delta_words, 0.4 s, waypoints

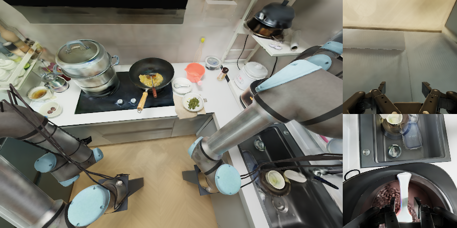R 742 562 446, 0 99 -14, -100 0 -5, 42. L -584 856 221, -10 79 61, -98 1 -17, 77. Camera 773, 6 89 46, 100 -7 0

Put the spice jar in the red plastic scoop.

R left 61 up 47 away 35 tipaway 6 cw 3 tipright 3 open 9 L right 0 tipaway 0 open 1
